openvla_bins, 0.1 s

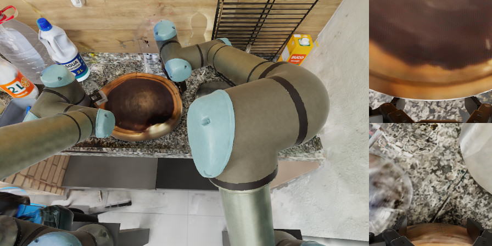R -40 -170 901, 8 41 91, 60 71 -37, 88. L -358 14 810, 0 47 88, 62 69 -37, 87. Camera 745, -1 -46 -89

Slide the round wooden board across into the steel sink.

132 130 127 128 129 132 255 129 125 129 128 130 131 255
